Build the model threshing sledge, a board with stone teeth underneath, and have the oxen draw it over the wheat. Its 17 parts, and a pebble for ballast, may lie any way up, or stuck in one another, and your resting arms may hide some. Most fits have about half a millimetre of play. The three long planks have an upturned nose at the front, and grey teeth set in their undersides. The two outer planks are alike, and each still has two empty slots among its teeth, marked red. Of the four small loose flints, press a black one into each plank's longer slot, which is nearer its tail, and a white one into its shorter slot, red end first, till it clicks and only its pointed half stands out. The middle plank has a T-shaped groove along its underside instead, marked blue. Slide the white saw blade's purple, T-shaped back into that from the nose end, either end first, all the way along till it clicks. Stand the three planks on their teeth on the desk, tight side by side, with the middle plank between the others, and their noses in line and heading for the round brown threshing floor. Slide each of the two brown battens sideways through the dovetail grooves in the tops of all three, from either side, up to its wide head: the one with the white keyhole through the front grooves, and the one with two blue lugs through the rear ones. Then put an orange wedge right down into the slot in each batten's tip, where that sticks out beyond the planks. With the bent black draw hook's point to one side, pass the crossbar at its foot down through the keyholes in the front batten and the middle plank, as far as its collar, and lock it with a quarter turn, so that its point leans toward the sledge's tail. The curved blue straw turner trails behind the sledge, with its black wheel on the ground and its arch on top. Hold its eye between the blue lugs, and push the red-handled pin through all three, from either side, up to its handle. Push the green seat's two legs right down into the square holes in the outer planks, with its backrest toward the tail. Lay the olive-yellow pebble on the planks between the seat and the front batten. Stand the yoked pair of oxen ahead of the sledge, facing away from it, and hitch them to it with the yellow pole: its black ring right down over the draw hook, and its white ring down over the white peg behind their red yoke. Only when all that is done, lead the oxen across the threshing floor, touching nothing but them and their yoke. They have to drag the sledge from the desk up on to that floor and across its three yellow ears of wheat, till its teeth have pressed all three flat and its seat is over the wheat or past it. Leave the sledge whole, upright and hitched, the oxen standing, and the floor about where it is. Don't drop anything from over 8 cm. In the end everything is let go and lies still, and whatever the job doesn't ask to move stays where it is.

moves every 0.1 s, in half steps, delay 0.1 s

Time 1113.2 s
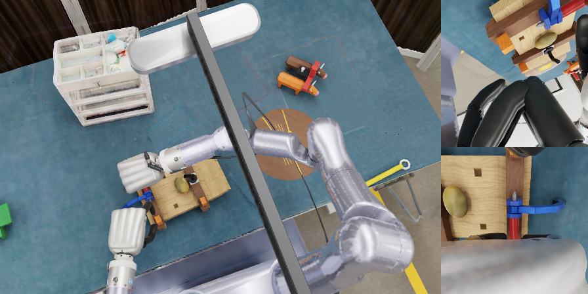C569 R451793340500600499410500457022e555725336 L461782312566567533491464593022e407722250

R499486508 L501504496
R499486508
R499486508
R499492508
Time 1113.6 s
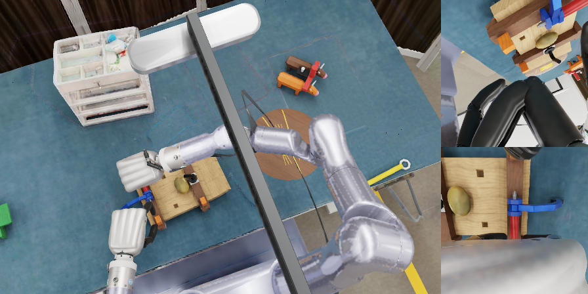C569 R451790339500600499410500457022e555723338 L462783312567567532491464593022e407722250

R499498508
R499500508
R497500507
R498500506
R500500506
R500500506
R498500506
R499500508
R499500508
R499500508
R499500508
R500500506
R522492515500510504500 L471504503497496503508
R547482523497516507500 L442508505493494508508
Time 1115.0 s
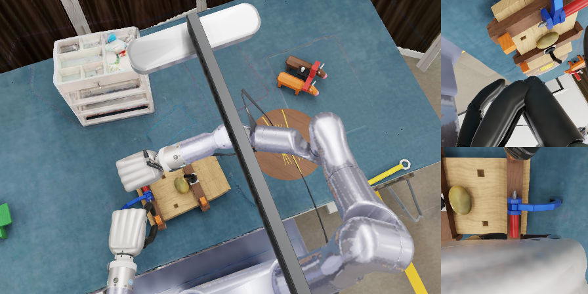C569 R452789339499600498409498458022e559722338 L460783312566568532491466593024e406721250

R559484535497518507500 L423508508491492512505
R536490528500512504500 L452502507495496507500
R536490523500512504500 L452502507495496507511
R547482523497516507500 L439506506492494510511
